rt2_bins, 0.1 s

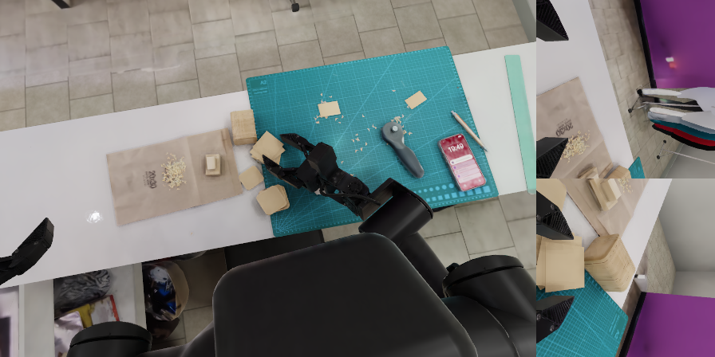R 362 -29 34, 67 58 -46, 65 -76 0, 66. L 265 446 223, 76 -29 -58, -36 -93 -1, 103. Camera 159 20 719, 18 -3 -98, -17 -99 0

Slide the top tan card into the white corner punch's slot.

0 128 128 128 128 128 128 87 128 128 128 128 128 128 0
